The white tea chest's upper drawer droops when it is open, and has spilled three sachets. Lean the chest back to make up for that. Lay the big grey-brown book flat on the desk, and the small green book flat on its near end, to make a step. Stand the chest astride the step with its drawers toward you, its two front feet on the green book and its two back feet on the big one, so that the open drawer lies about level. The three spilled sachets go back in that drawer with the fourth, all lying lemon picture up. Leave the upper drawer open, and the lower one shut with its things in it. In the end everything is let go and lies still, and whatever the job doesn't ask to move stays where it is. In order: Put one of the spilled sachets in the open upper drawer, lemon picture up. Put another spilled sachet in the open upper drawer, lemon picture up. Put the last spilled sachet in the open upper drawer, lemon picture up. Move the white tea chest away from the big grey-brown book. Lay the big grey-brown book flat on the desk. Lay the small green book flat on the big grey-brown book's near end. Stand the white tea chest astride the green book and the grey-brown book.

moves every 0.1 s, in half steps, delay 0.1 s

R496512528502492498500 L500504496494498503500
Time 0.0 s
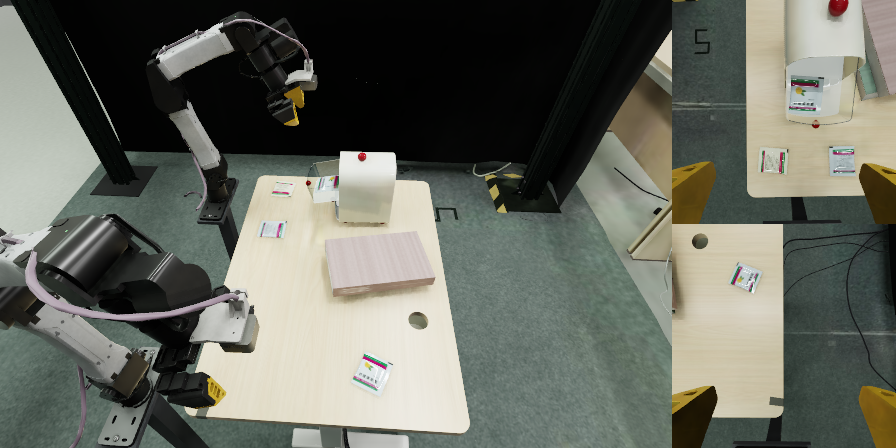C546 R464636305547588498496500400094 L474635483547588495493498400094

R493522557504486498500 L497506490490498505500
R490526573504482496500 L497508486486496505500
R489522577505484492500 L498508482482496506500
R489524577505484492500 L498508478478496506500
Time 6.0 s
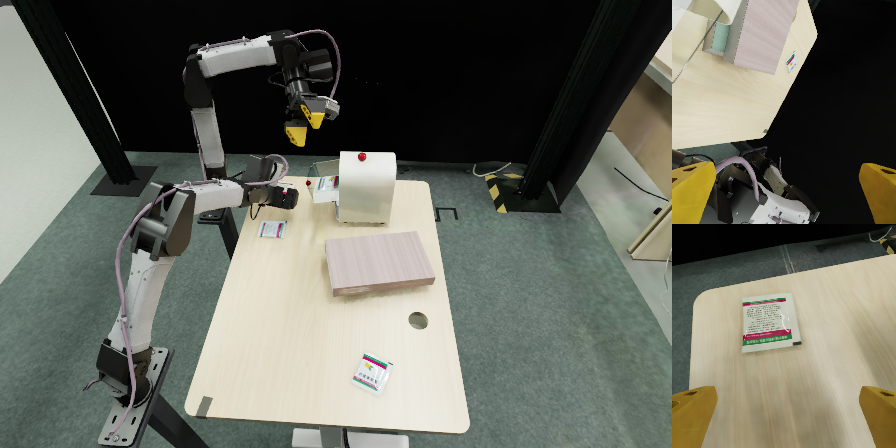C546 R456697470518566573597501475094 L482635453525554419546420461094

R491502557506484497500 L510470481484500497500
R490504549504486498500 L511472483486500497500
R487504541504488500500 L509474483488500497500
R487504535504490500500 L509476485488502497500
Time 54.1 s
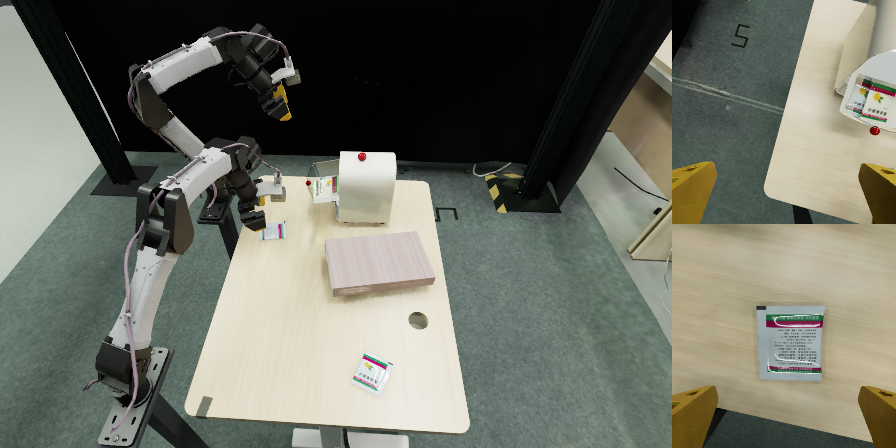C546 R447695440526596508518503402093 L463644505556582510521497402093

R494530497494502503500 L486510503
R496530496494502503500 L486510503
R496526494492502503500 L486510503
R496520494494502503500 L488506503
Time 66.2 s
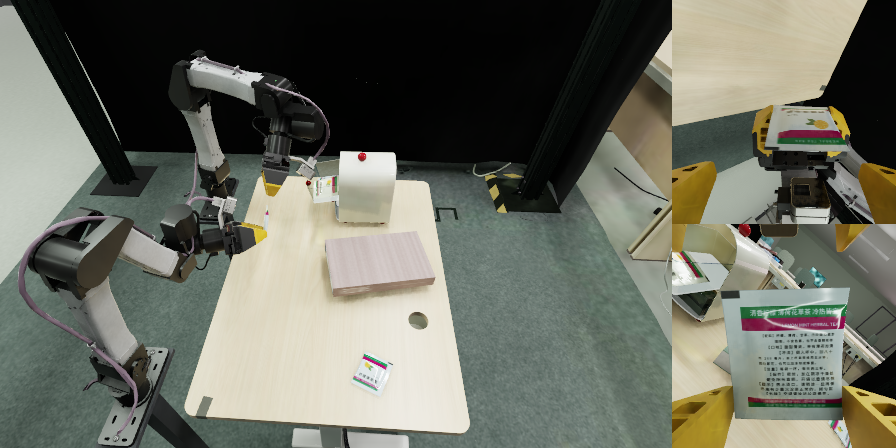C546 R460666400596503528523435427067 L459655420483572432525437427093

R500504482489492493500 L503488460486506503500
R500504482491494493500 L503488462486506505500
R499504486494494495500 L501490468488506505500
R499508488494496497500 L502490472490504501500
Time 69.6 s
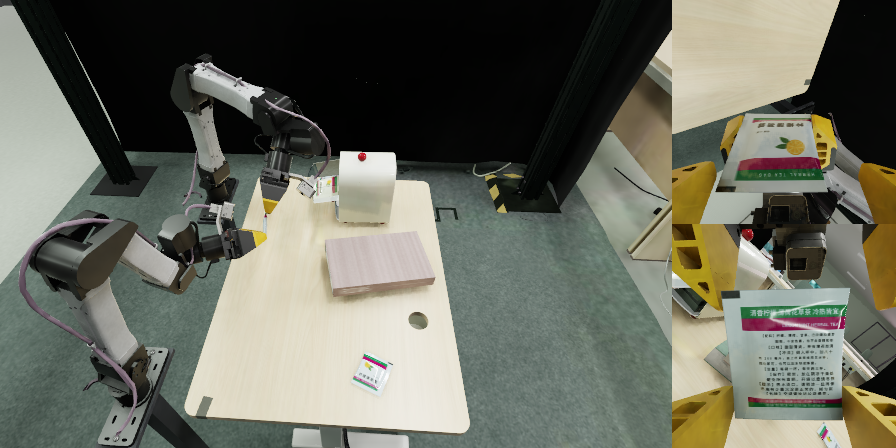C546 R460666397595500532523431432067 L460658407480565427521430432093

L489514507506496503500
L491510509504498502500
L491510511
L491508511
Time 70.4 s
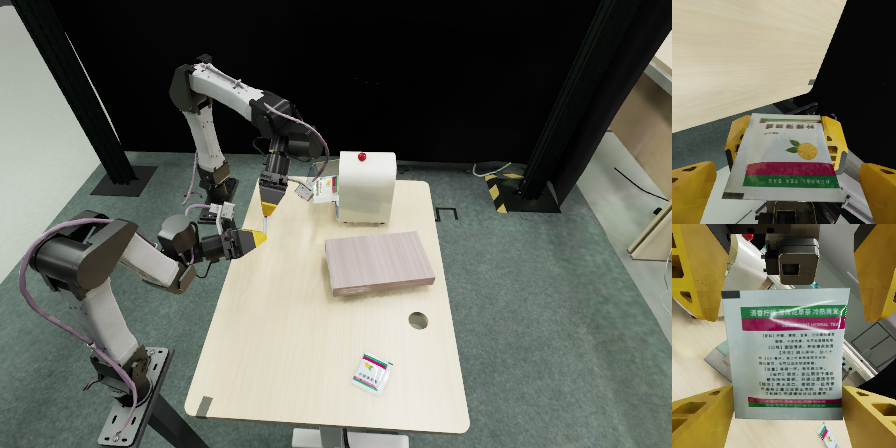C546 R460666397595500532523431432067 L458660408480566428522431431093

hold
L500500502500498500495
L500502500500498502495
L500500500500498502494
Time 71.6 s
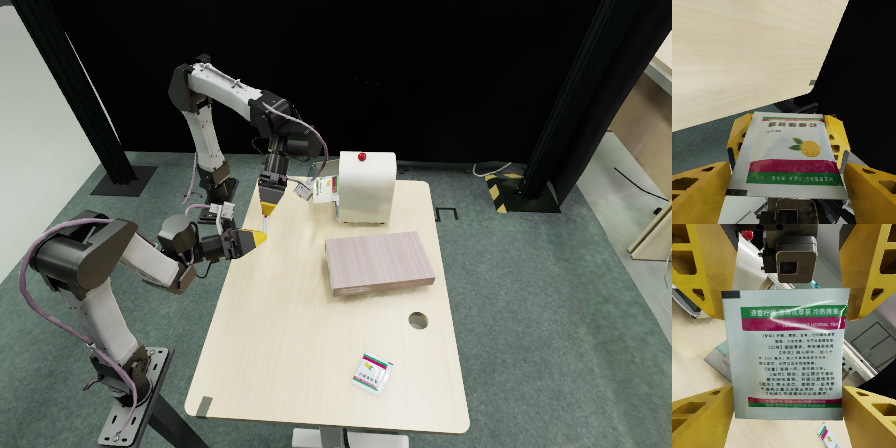C546 R460666397595500532523431432067 L458660408480567428523432431071

L502500500500500500494
L500500500500500500494
L500500500500500500495
L500500500500500500495
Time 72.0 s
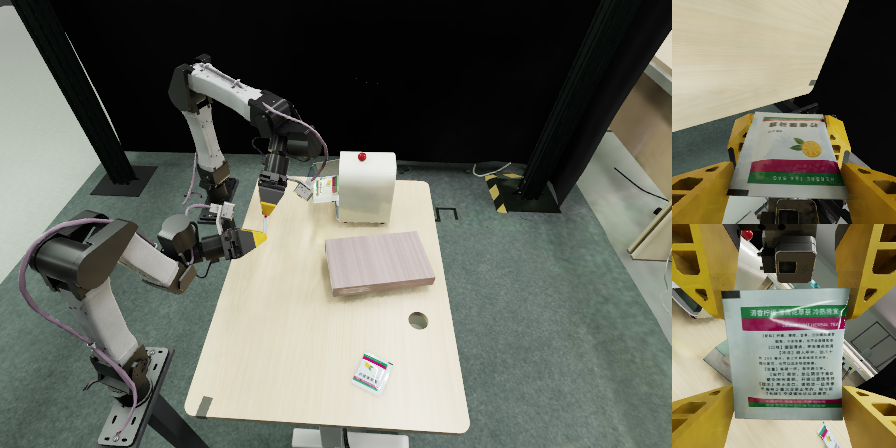C546 R460666397595500531522431431067 L458660408480567428523432430069

L500498500500500500507
L500500500
hold
hold
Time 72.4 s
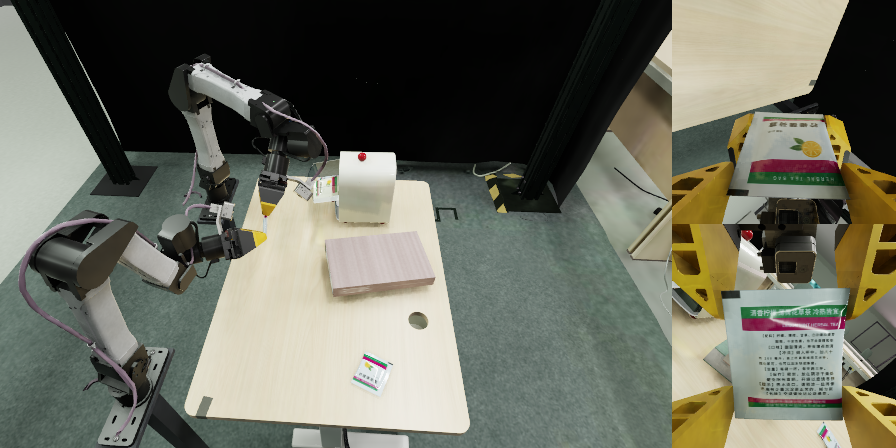C546 R460666397595500531522431431067 L458660408480567428523432430068

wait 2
R500500500500500500526
R500500500500500500526
R500500500500500500513
hold
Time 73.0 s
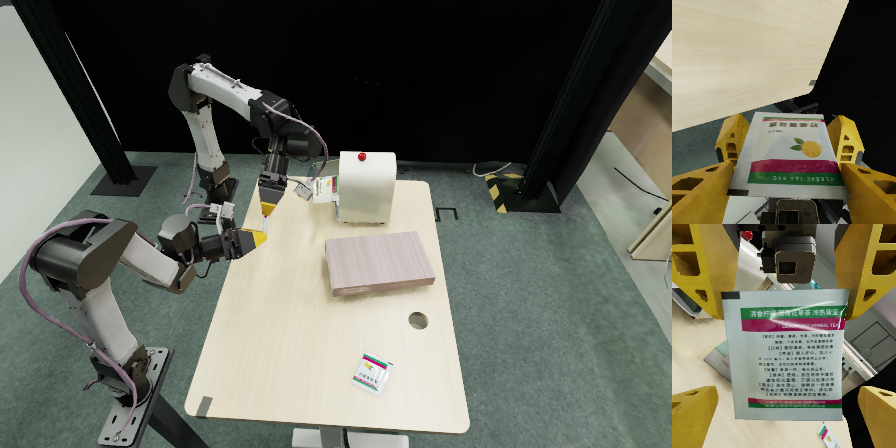C546 R460666397595499531522431431093 L458660408480567428523432430068

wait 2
R479500494
R459502485
R438504475
R427512464
R461528439491502513500 L508486521503498494500
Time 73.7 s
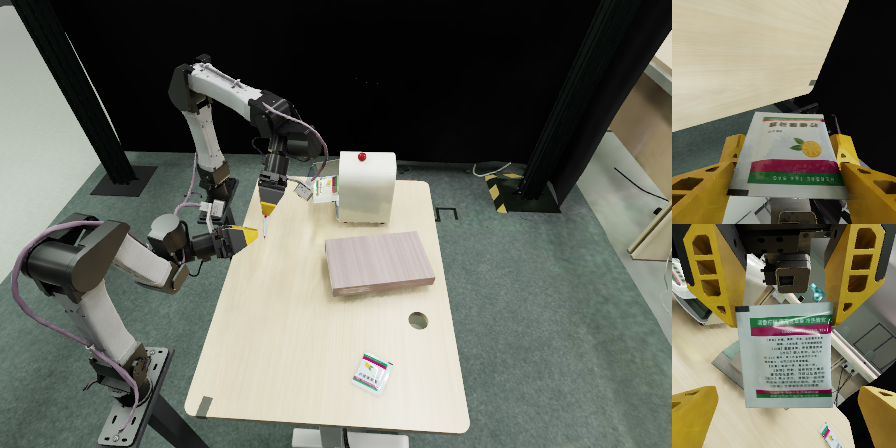C546 R452664397594498534524433430093 L458660408480567428523432430068

R495536418490502523500 L516474541509498487500
R512528425500502520500 L518470543507498483500
R520526432510498523500 L528470542509498469500
R522544434501492530500 L524478546513496465500
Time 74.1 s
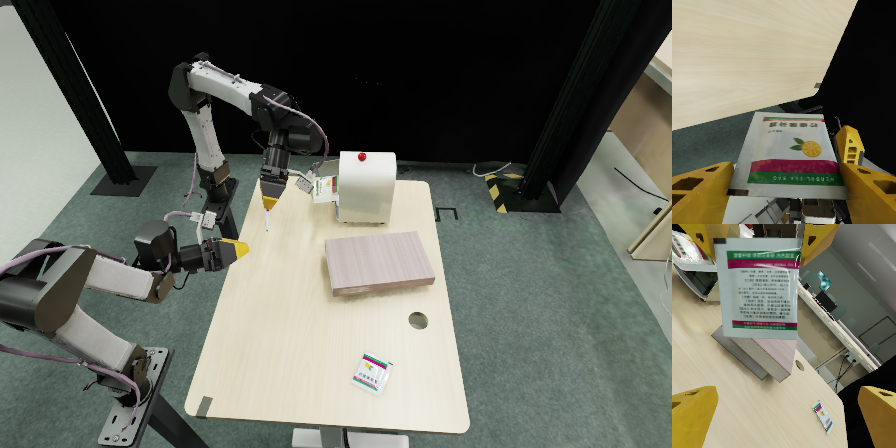C546 R452666386594509532529432433093 L459658414484571431522434428068

R519544438500490528500 L522482546515496467500
R523536446507486530500 L522484550519494466500
R530548447501484534500 L525488554521494466500
R526552454499482532500 L522490550521494468500
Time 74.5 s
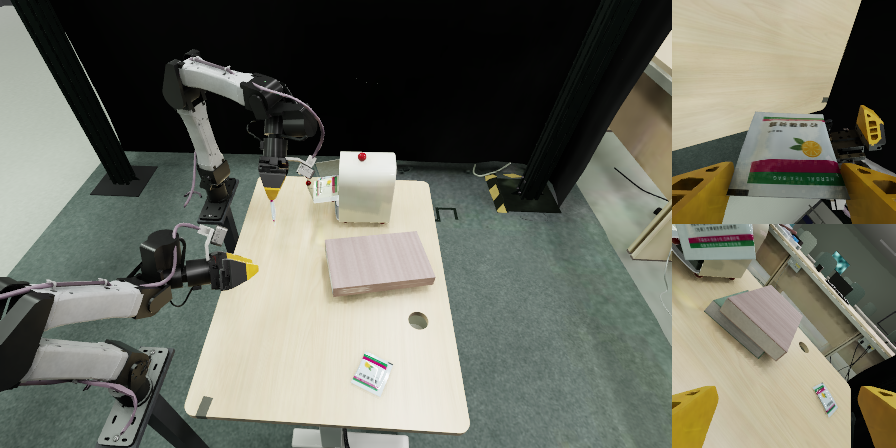C546 R459670373592524531539436434093 L462655420498577437513437423068

R527550466501480532500 L523490552521494468500
R533558467497478534500 L523492554523492466500
R534556471497478532500 L523496554521492468500
R536542477499476530500 L523498556523492468500
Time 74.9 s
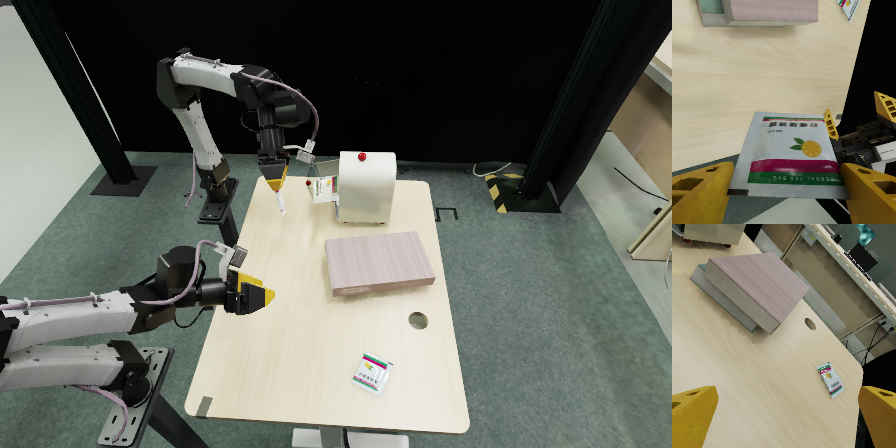C546 R467677362587538532549444433093 L465652427513582444505443418068

R543534482499472530500 L523504558526492470500
R543528486498474528500 L523506556524492472500
R543528488498472528500 L523504558524492470500
R547530484498472528500 L523504560526492470500
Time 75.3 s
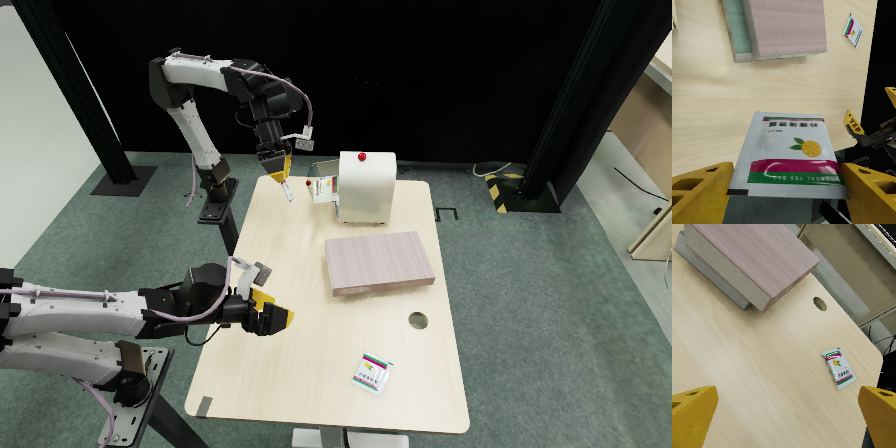C546 R476681355578551535560453436093 L468651434528583452500450413068

R545528484498476524500 L521504556526492472500
R547526482498476524500 L521504558526492472500
R550528480498476526500 L521506560526490470500
R550526478500478524500 L521506558526490472500
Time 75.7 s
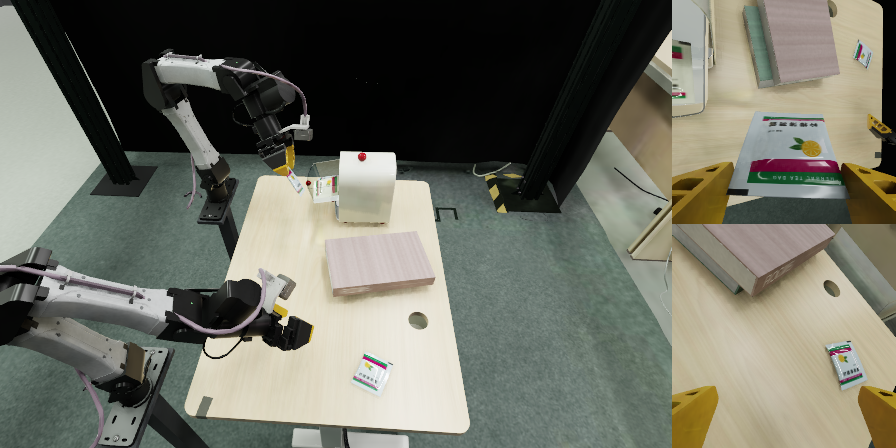C546 R487686348566565538571464440093 L471650441545581462495460409068

R552526477500478522500 L519508559526490472500
R554528473500478524500 L521510562528490472500
R552528473500480522500 L517512561526490474500
R554528471500480520500 L517514561528490474500
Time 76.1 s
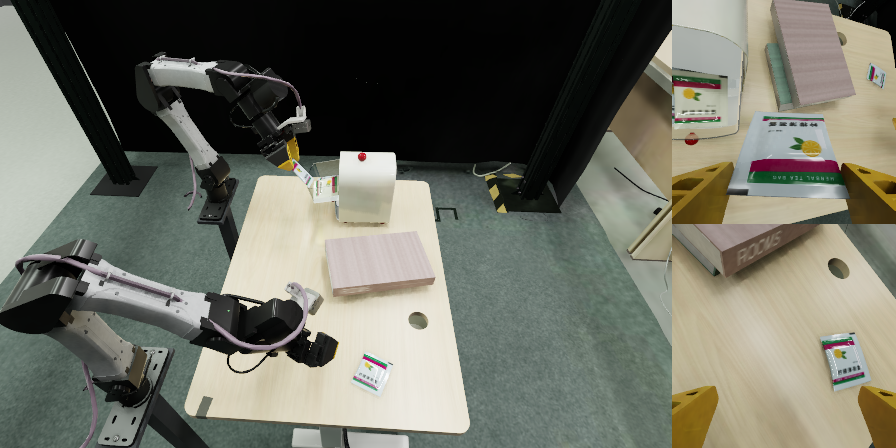C546 R496689342555573540578473443093 L474650448558576470493468405068

R556528471500480522500 L519518561528490472500
R554528471500482520500 L517522559528490476500
R558530469502484520500 L515528561528490476500
R554532469502484522500 L517530559528490476500
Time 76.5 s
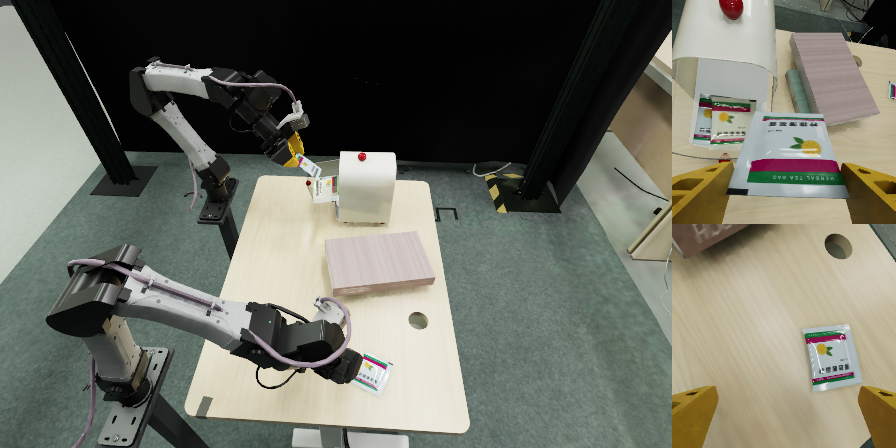C546 R505692336543580542583484447093 L477651454571567479492479403069

R552534469502484520500 L513532557526490480500
R535528481501486512500 L508526545521492488500
R527526488503488510500 L507524540519492490500
R521526490503488512500 L507520534517494488500
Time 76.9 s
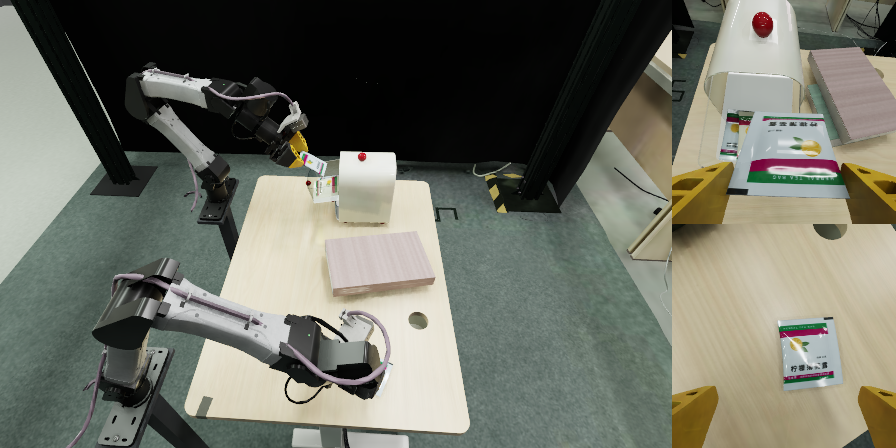C546 R513694331534584542586491450093 L479654460579560487493488401069

R523528488503490514500 L505522534515494491500
R517532487503490512500 L505522532513494493500
R513530491503492510500 L504518528511494493500
R509528493505492510500 L504518524512494495500
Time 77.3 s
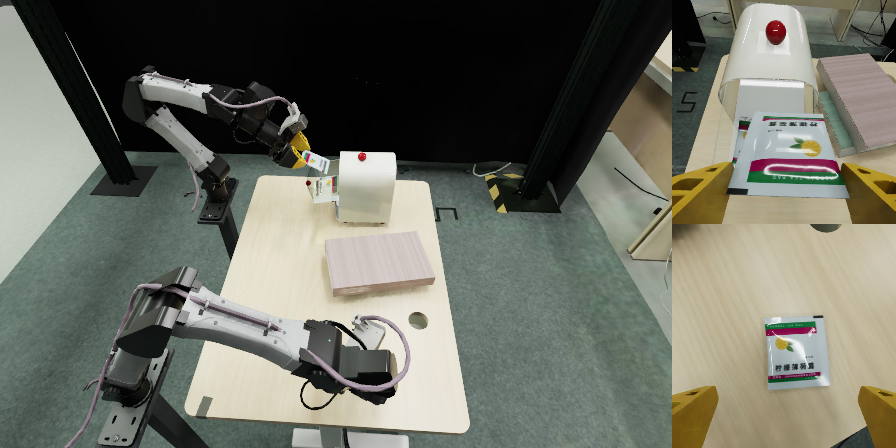C546 R517695329529586542587494452093 L480656463582556491494492400069

R507528493505492510500 L502516524512494495500
R507528493505494510500 L504516524510494495500
R507530493505494510500 L502516526510494495500
R502528498505494510500 L502516522510494497500
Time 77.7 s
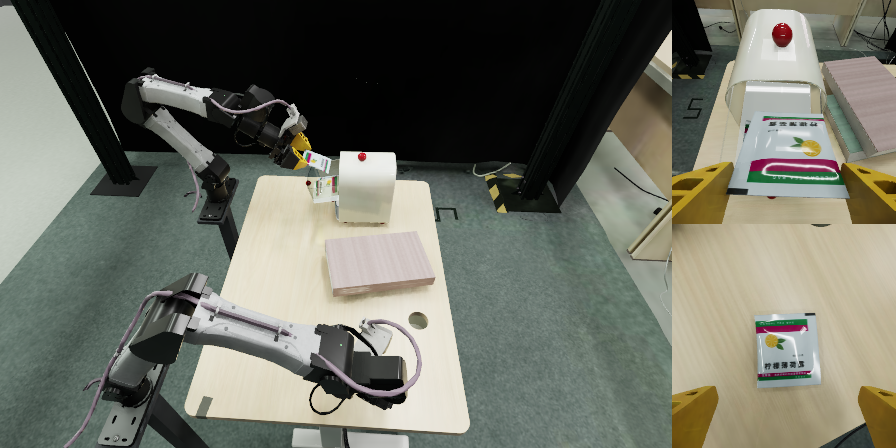C546 R520695327526587543588497453093 L481656465585553493495495400069

R498528500505494508500 L500514518508496499500
R494528503504494506500 L499510514506496501500
R492528503504496506500 L501508514504496502500
R492528503505496508500 L501508512504496502500
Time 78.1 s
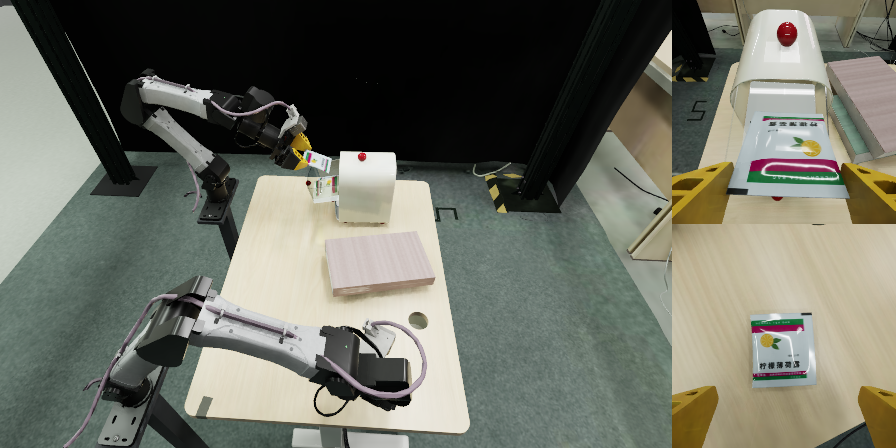C546 R520696327525587543588497453093 L481657466585552494495496400069

R492528503505496508500 L501508512
R494524503504496506500 L501508508
R496512502 L501508506
R496502502 L500506504
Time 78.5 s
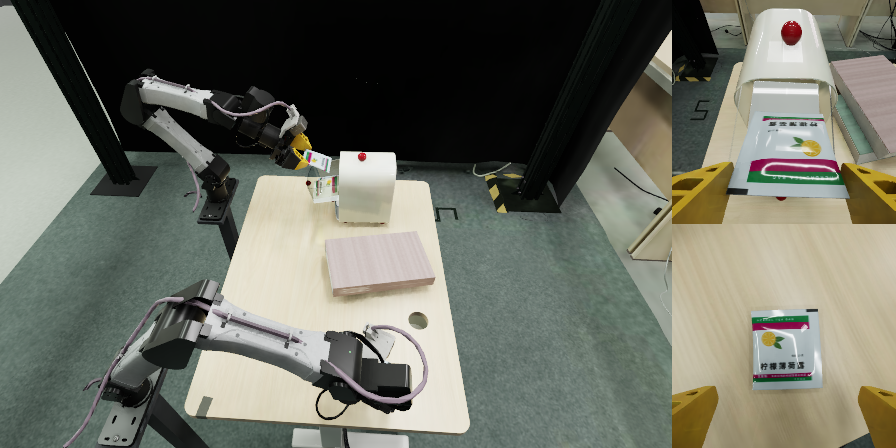C546 R520699327523587544589500455093 L481658467585553495496498400069

L500504502
hold
hold
hold
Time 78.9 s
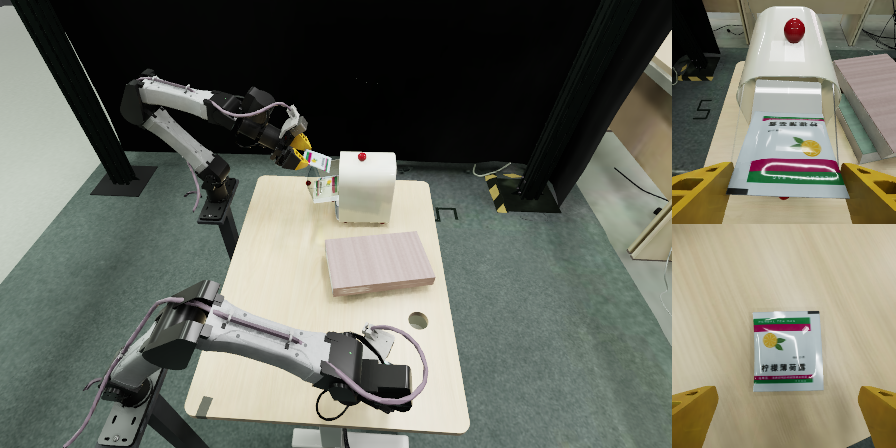C546 R520699327523586545589500455093 L481658467585553496497498400069

R498516500 L502498502497496506500
R498530502 L502494502491492515500
R496550504 L502488502491492511500
R493566507500498504500 L508468499492492499500
R487570509501498508500 L522490498494494501500
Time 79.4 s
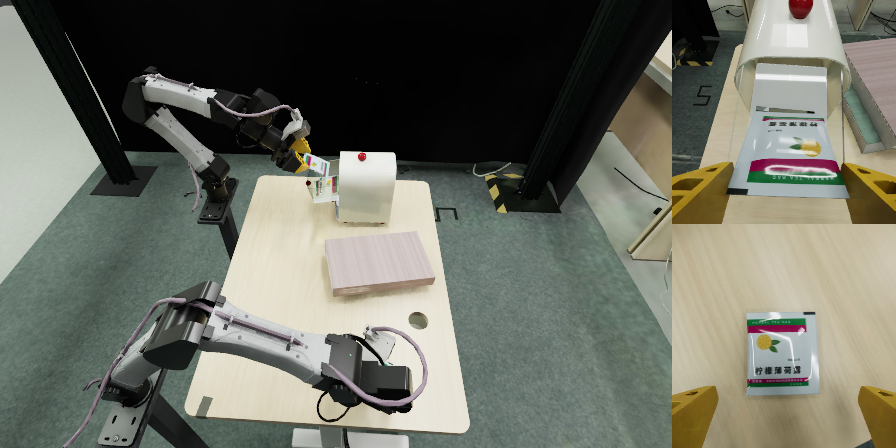C546 R521704327524586545589499455093 L481661468580560498500497400069

R487562509501498506500 L534514497497496506500
R491550509 L538524497497498508500
R491534509 L534518497497498506500
R489524509 L530510495494500504500
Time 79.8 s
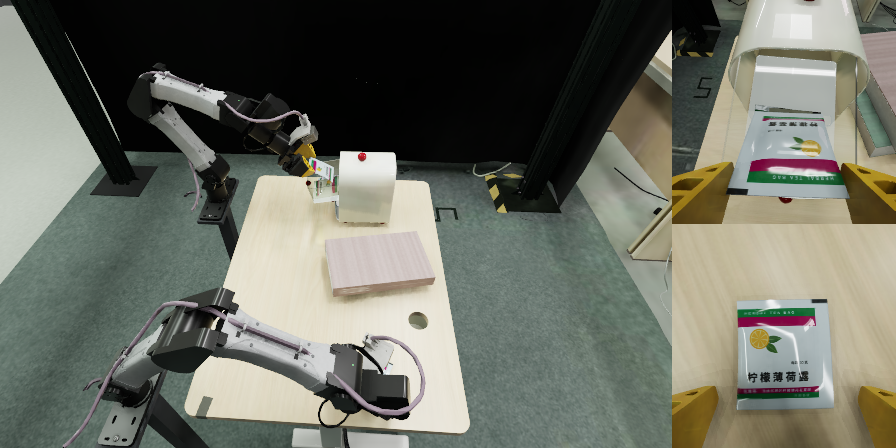C546 R521709327523586545589499455093 L485667468576565500502498400069

R491518509 L526504494494500503500
R491516509 L523498492494502501500
R491516509 L521490490494502499500
R491516509 L521490490496502498500
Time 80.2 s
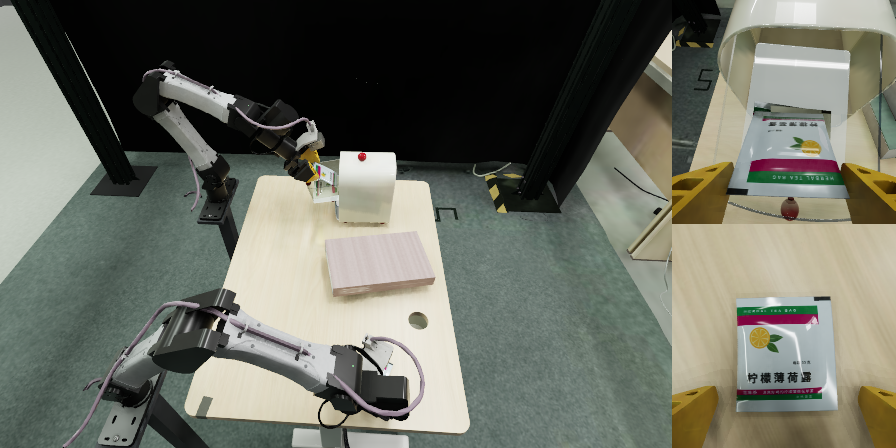C546 R520710327523586545589500455093 L487672469573568501503499400069

R492512505 L521488490496502498500
R496506504 L523486490
R498504504 L523486490496502498500
R498504502 L517484490494502499500
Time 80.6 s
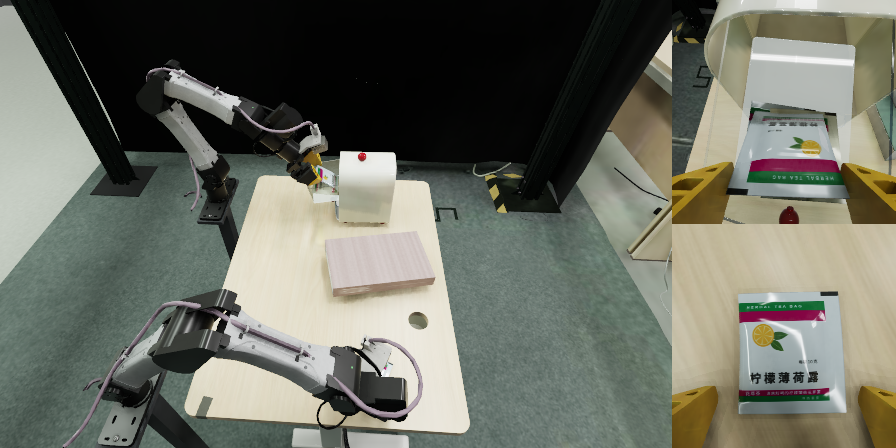C546 R520711327522586545589500455093 L489674468572570501503499400069

R498504502 L513482493494502497500
R498504502 L511482493496502496500
R498504502 L511482491496502496500
R498504502 L509482491
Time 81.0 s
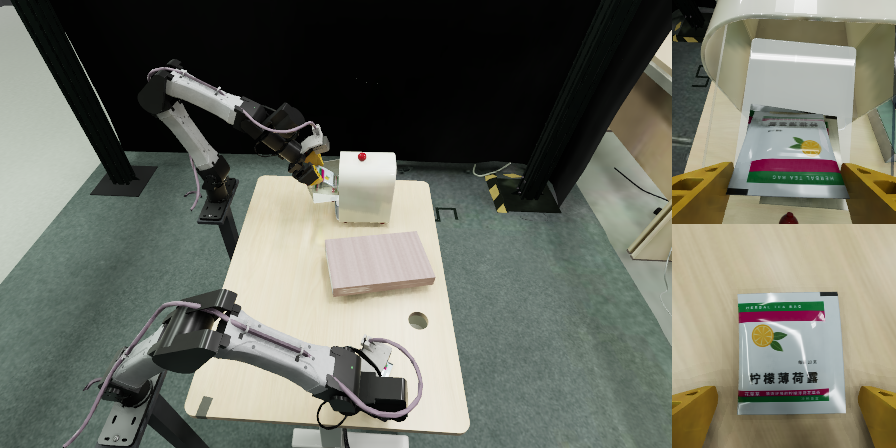C546 R520711327522586545589500455093 L489674468572570501503499400069

R498504502 L509482491496502496500
R498502502 L509482493
L507486493
R498504502 L504492496
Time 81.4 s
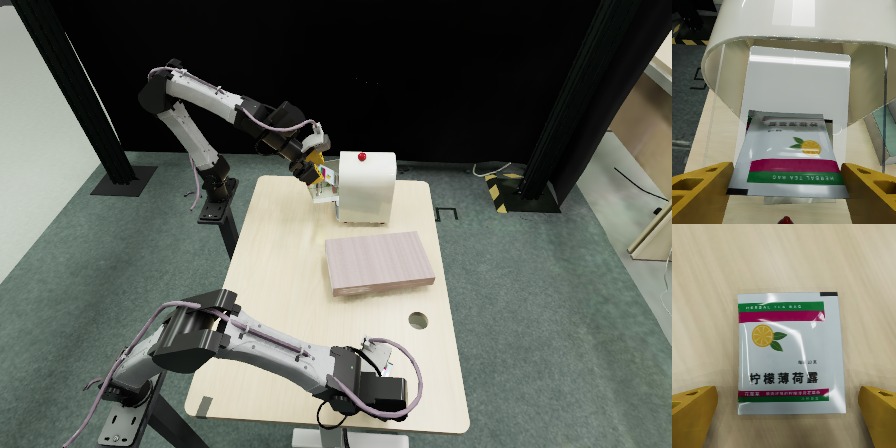C546 R520711327523586545589500455093 L491672467573569499502497400069

hold
hold
hold
hold
R498502500500498502495 L498502500500500500514
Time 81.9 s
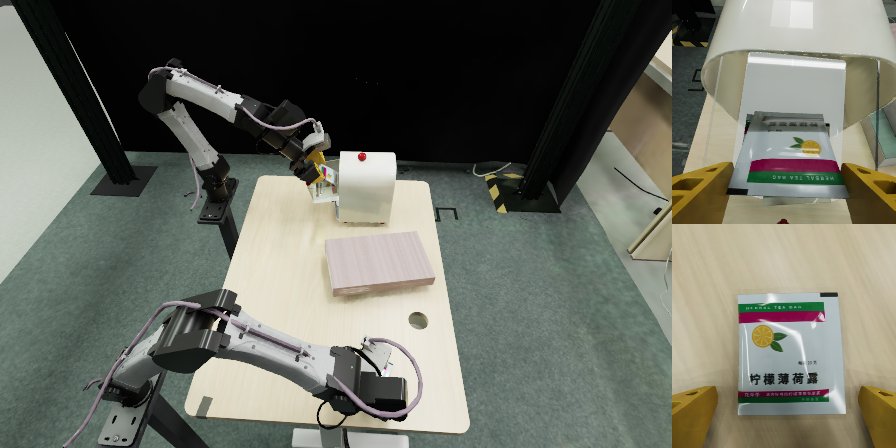C546 R520711327523586545589500455093 L491671467573568499502497400069

R498502500500498502495 L498502500500500500512
R498502500500500502494 L498502500500500500505
R500502500498500500494
R500502500498500502494
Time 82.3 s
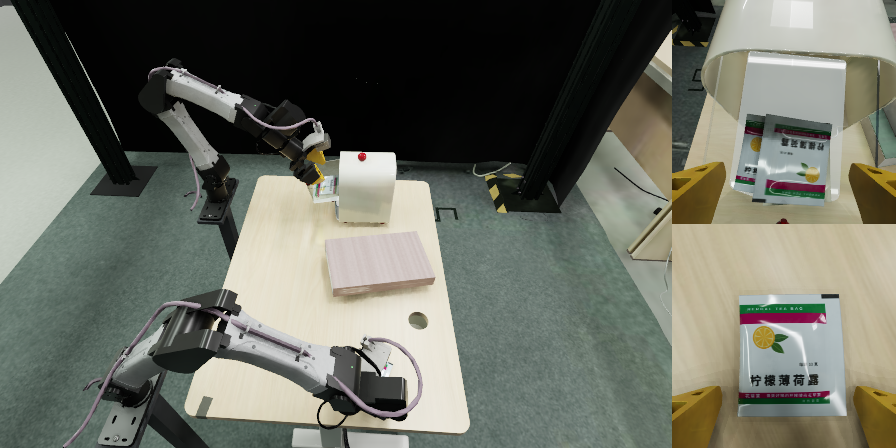C546 R520711328522586546590500456084 L491671467573568499502497400080

R498502498498500502494
R502500498498500500494
R502500496498502500494
R502500496498502500494
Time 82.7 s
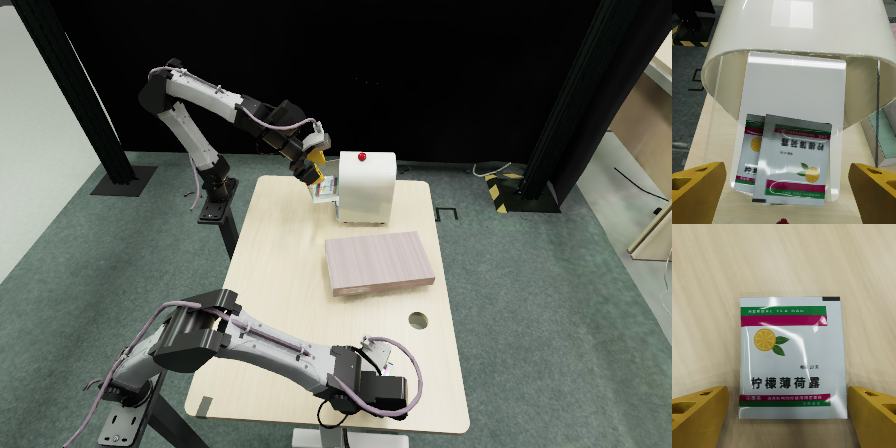C546 R520711328522586546590500456075 L491671467573568499502497400080

R502502496498502500494
R502502496498502500494
R500502496498502500494
R499502494498502502494
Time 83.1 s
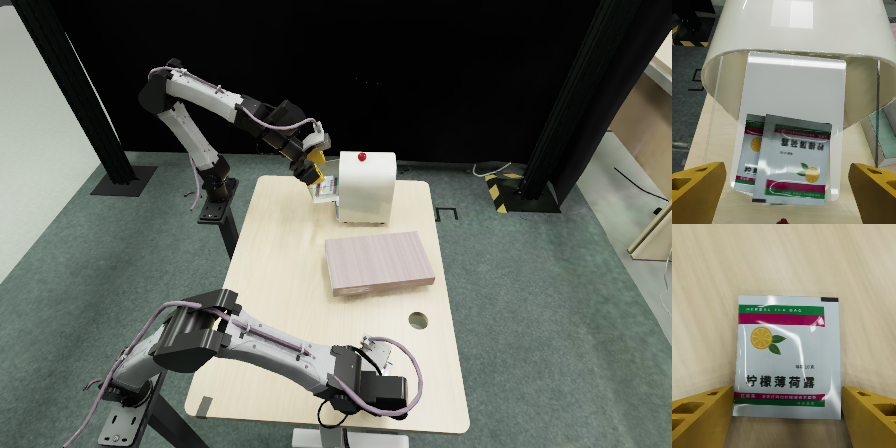C546 R520711328522586546590500456068 L491671467573568499502497400080

R497502494498502502494
R501500494498502500495
R501502494498502500495
R501502494498502500507
R500502496
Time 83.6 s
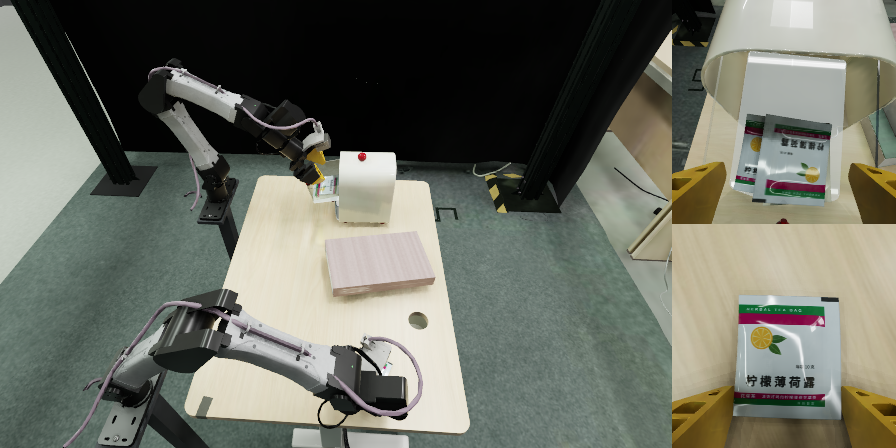C546 R520711328522586546590500456068 L491671467573569499502497400080

R500500496 L494470501499500490500
R500502496 L490440499498500478500
R500502496 L490434499498500478500
R500472496 L489456493499504484500
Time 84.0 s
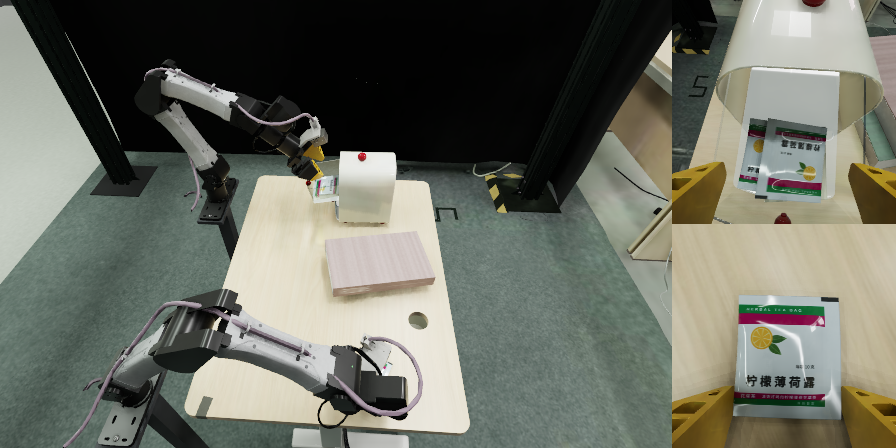C546 R520711328522586546590500456068 L489663468579561498501495400080

R498442496 L491478489499506492500
R504426496 L493488487501506494500
R506410503499496492500 L481496464501516494500
R509396513503492484500 L471502440499526494500
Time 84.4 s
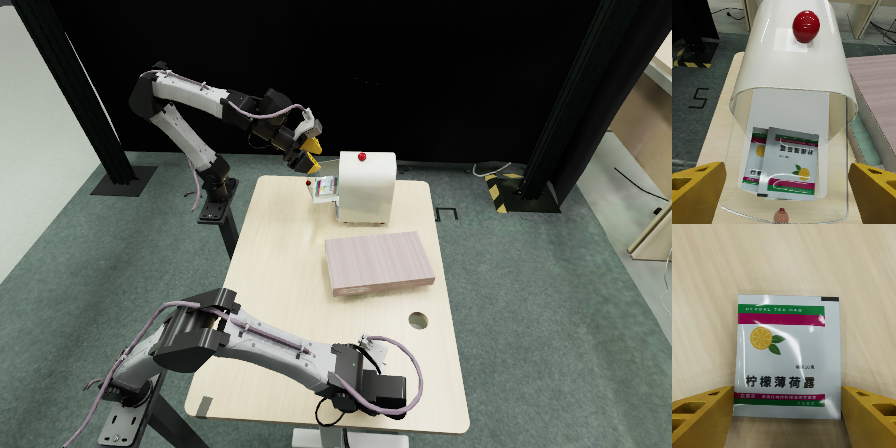C546 R515710328514588545590508456068 L488661466582558496499494400080

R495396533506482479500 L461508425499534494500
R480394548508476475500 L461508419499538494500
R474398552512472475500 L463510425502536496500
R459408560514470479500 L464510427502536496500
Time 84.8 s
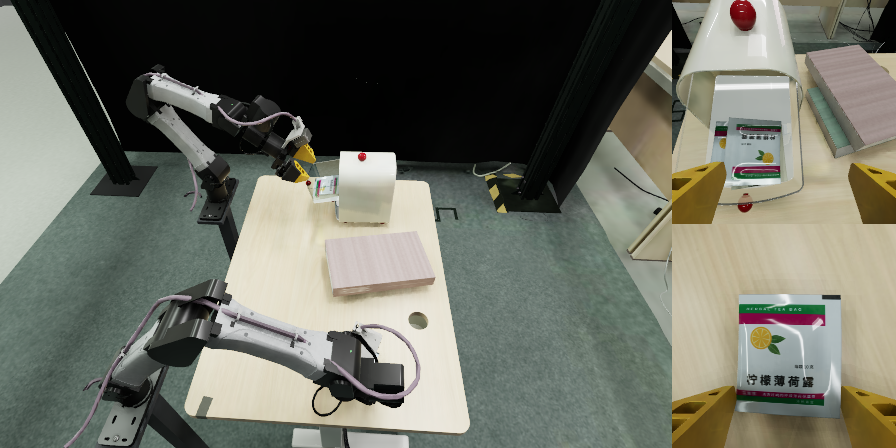C546 R510702335510587548594508466065 L481662453581555479479493402080

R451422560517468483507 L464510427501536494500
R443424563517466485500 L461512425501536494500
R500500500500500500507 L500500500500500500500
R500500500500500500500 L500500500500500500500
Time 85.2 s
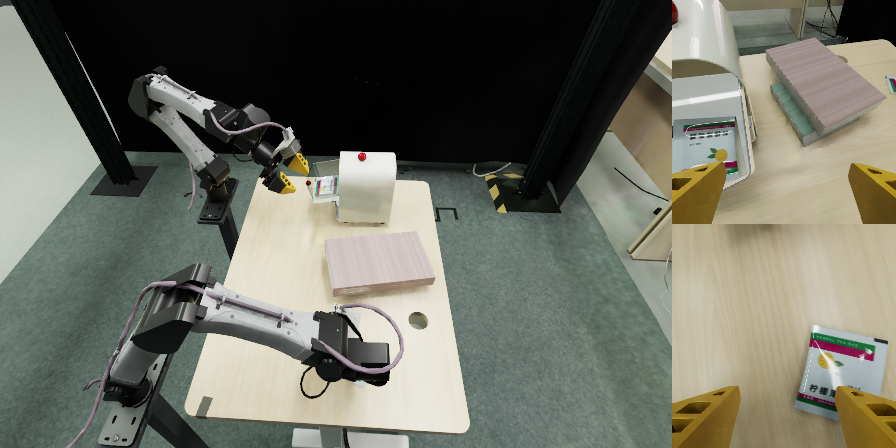C546 R502700342502586551597510478061 L477663444579552467466492406080

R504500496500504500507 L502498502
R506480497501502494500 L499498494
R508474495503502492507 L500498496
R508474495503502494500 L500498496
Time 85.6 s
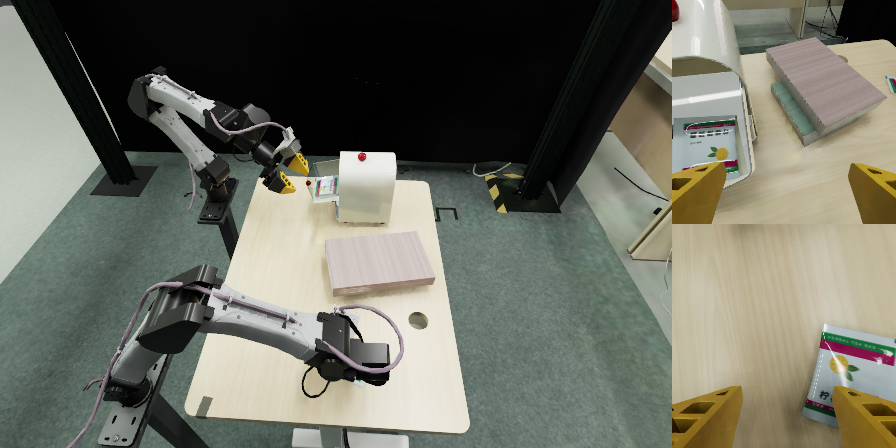C546 R502704341500587550596513477058 L477664446579552469468492405080

R508474495503502494507 L500498496
R512474495503502492500 L500498496
R510474497503502492507 L500498496
R508474499503502492500
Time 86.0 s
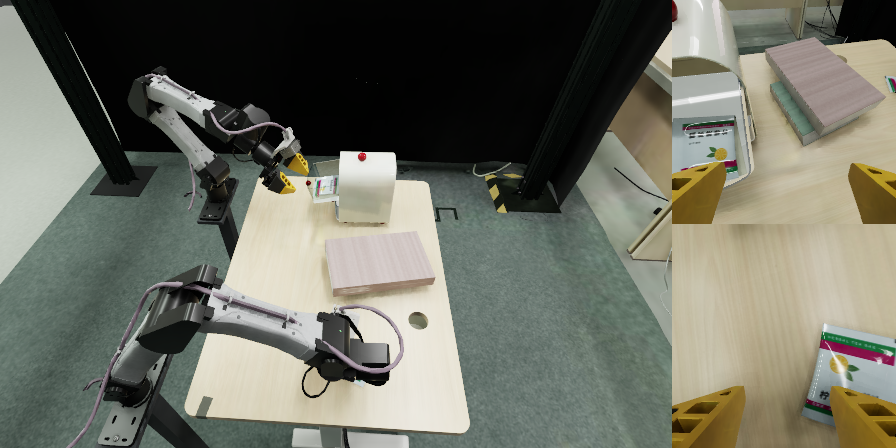C546 R502703341500587550596513477054 L477664445579552469468492406080

R506476499503502494507
R506478499503502494500
R504484500502500496507
R502492500
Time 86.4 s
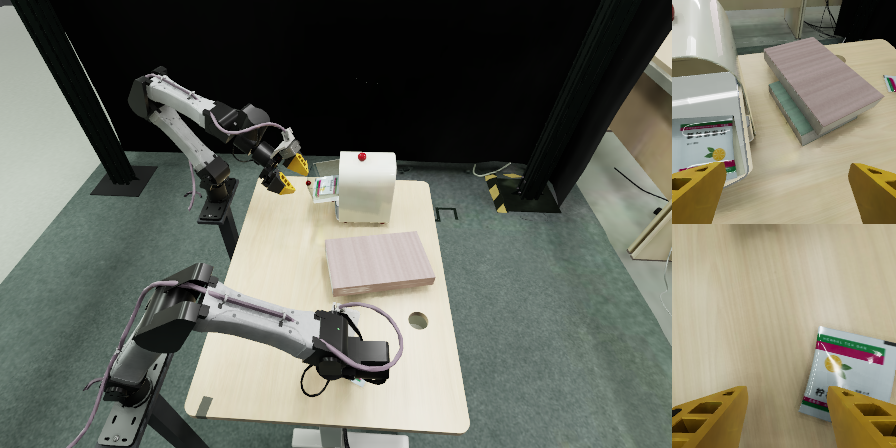C546 R502701341502586551597511477050 L477664445579552468467492406080

R502498500500500500507
hold
R502500500500500500507
hold
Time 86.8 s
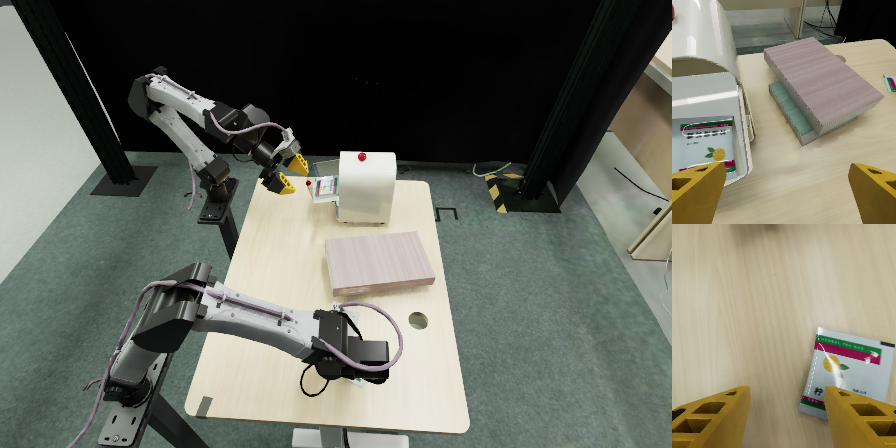C546 R502701341503586551597511477047 L477664445579552468468492406080

R502500500500500500507
hold
R502500500500500498507
hold
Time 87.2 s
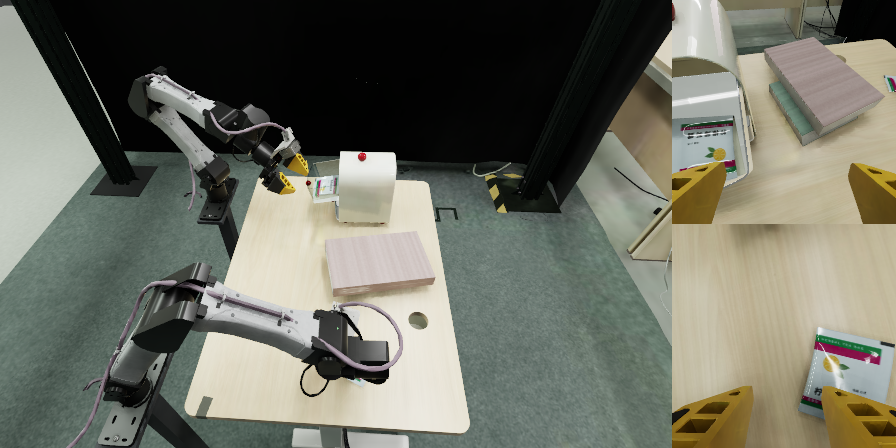C546 R502701341503586551597511477043 L477664445579552469468492406080

R500500500500500500507
hold
R500500500500500500507
hold
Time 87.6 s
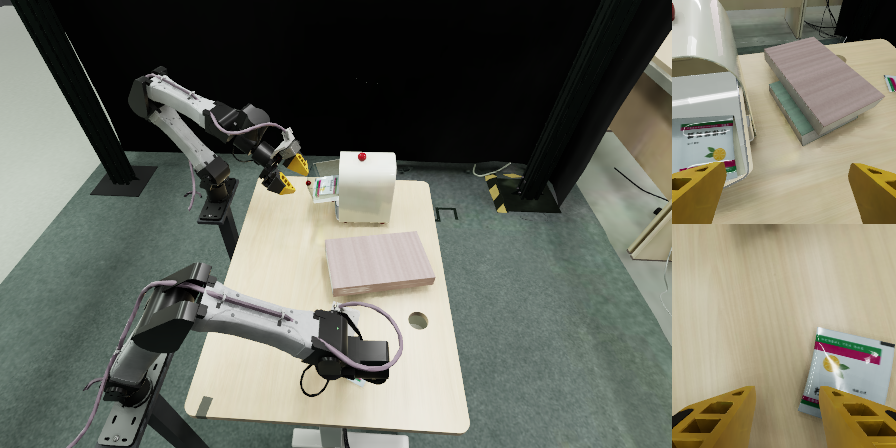C546 R502701341503586551597511477039 L477664445579553469468492406080

R500500500500500500507
hold
R500500500500500500507
hold
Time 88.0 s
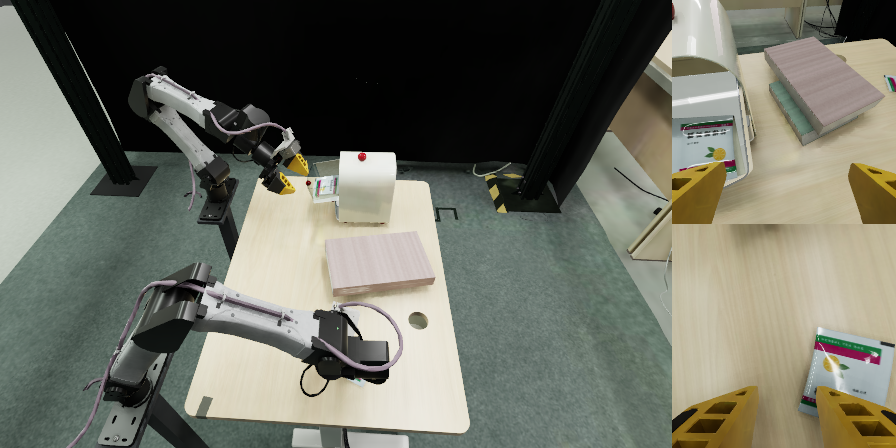C546 R502701341503586551597511477036 L477664445579553469468492406080

R500500500500500500507
hold
R500500500500500500507
hold
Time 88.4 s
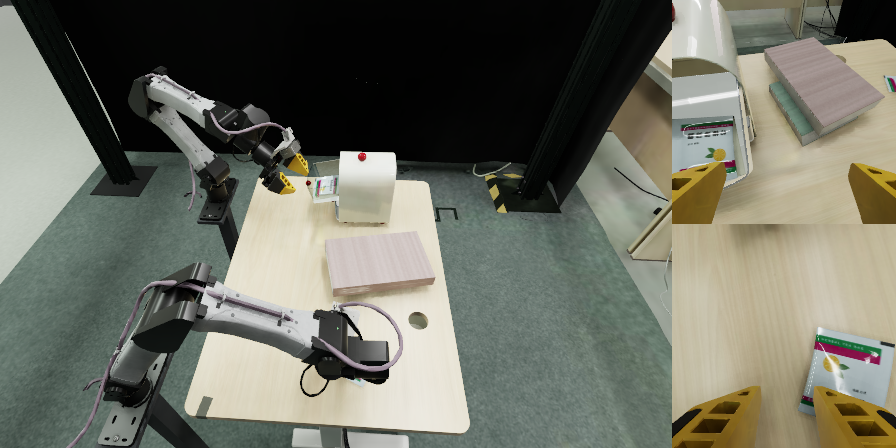C546 R502701341503586551597511477032 L477663445579552469468492406080

R502500500500500500507
hold
R500500500500500500507
hold
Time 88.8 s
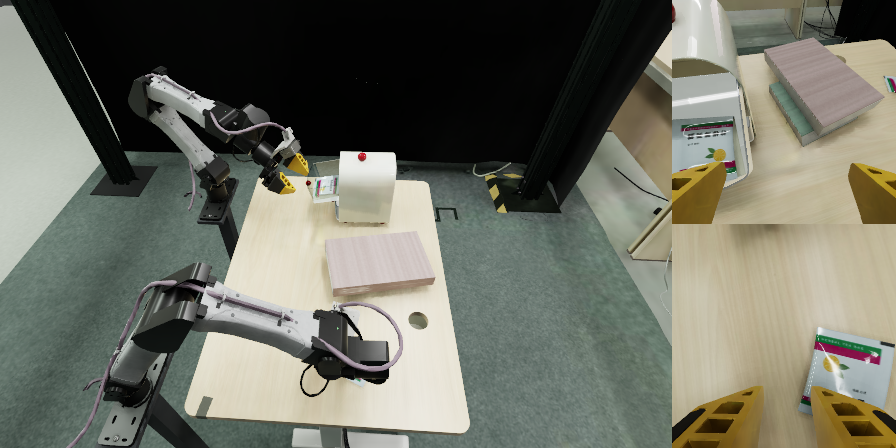C546 R502701341503586551597511477029 L477663445579552469468492406080

R500500500500500500507
hold
R500500500500500500507
hold
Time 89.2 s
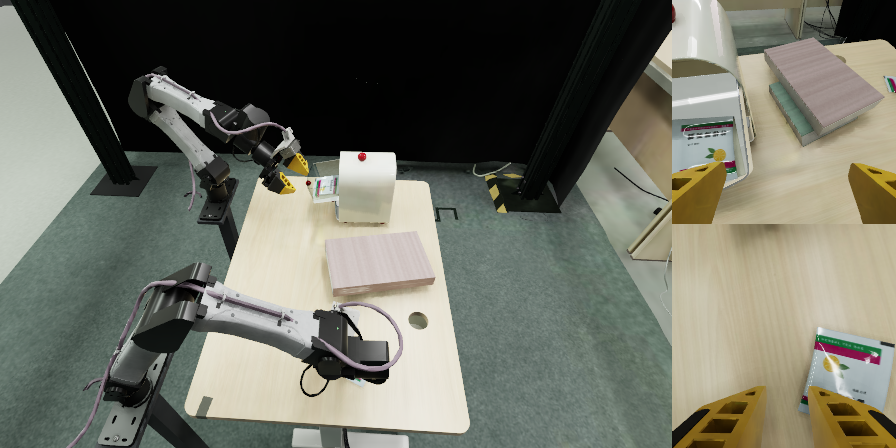C546 R502701341503586551597511477025 L477663445579552469468492406080

R500500500500500500507
hold
R500500500500500500507
hold
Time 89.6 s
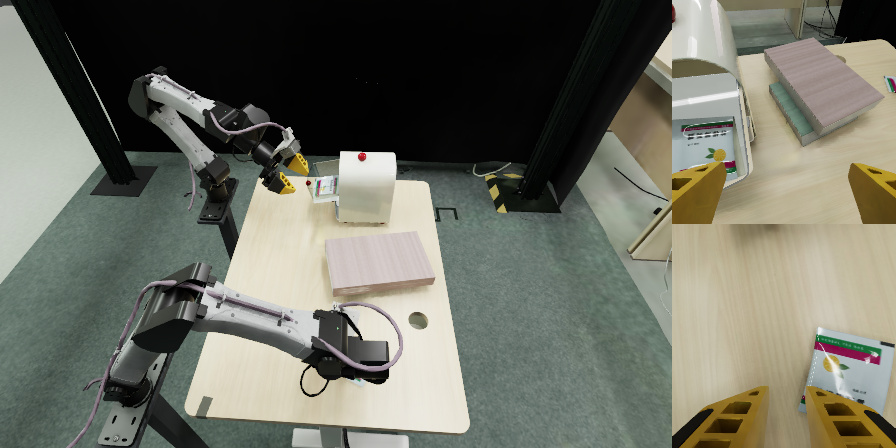C546 R502701341503586551597511477022 L477663445579552469468492406080

R500500500500500500507
hold
R500500500500500500507
hold
